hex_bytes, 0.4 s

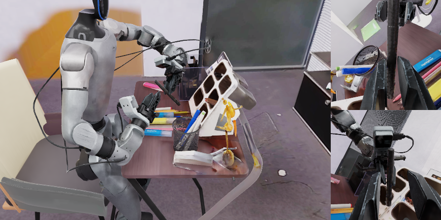R -39 484 793, 39 -41 82, 69 -46 -56, 31. L 7 503 842, -27 34 -90, -75 51 42, 10. Camera 654, 0 57 82, 100 1 0

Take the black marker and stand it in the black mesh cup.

7BE7E59E47EF7FE8059C5800800800800800800FFF
